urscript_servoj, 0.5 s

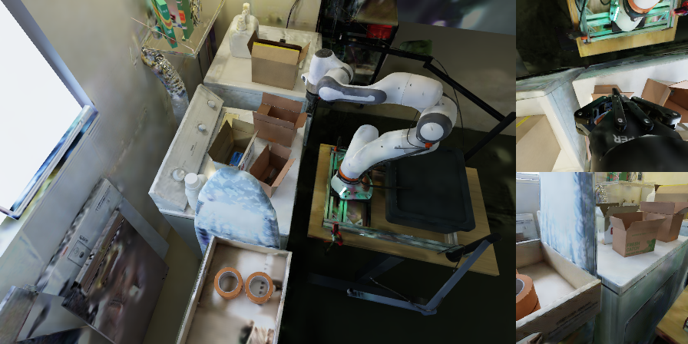R joints -13 -50 -15 -151 -11 103 -12, 259 -158 225, 0 3 -100, 17 99 3, 0. Camera 277 834 1257, 13 -50 -85, -97 -24 -1
servoj([-0.2283, -0.8680, -0.2688, -2.6379, -0.1886, 1.7992, -0.2091])
rq_move(255)

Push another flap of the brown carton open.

servoj([-0.2404, -0.8868, -0.2763, -2.7558, -0.2296, 1.9037, -0.2229])
rq_move(254)
